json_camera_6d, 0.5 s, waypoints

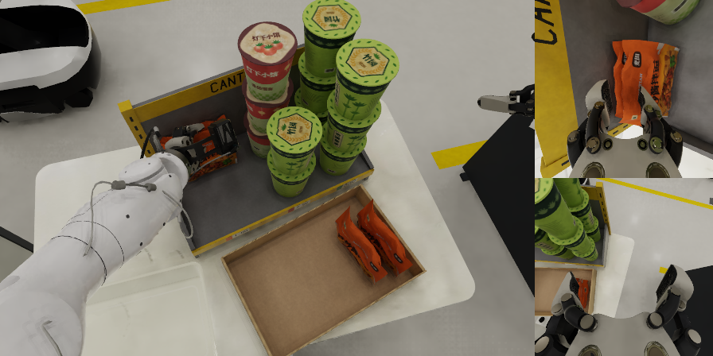R 397 -154 630, -42 -36 83, 86 -45 24, 125. L -156 -87 845, 17 -45 88, 30 87 39, 44. Camera 897, 0 -46 -89
{"right": {"position": [0.397, -0.154, 0.630], "rotation": [-0.292, -0.814, -0.503, 0.859, -0.454, 0.237], "gripper": 0.125}, "left": {"position": [-0.156, -0.087, 0.845], "rotation": [0.940, -0.197, -0.280, 0.299, 0.870, 0.392], "gripper": 0.044}}

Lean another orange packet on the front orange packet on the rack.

{"right": {"position": [0.397, -0.155, 0.630], "rotation": [-0.291, -0.813, -0.504, 0.858, -0.455, 0.237], "gripper": 0.126}, "left": {"position": [-0.107, -0.044, 0.762], "rotation": [0.813, -0.533, -0.235, 0.577, 0.793, 0.197], "gripper": 0.044}}
